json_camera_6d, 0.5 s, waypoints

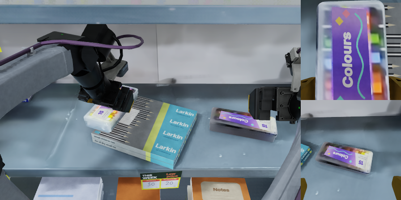R 274 5 558, 0 -6 100, 100 1 0, 93. L -103 8 703, 20 42 89, 92 23 -31, 74. Camera 510, 0 -80 -60
{"right": {"position": [0.274, 0.005, 0.558], "rotation": [0.007, -0.998, -0.059, 1.000, 0.007, 0.003], "gripper": 0.093}, "left": {"position": [-0.103, 0.008, 0.703], "rotation": [0.331, -0.879, 0.344, 0.923, 0.226, -0.312], "gripper": 0.074}}

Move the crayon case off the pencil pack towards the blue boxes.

{"right": {"position": [0.274, 0.005, 0.558], "rotation": [0.007, -0.998, -0.060, 1.000, 0.007, 0.003], "gripper": 0.093}, "left": {"position": [-0.228, 0.008, 0.732], "rotation": [0.260, -0.906, 0.333, 0.955, 0.190, -0.230], "gripper": 0.034}}
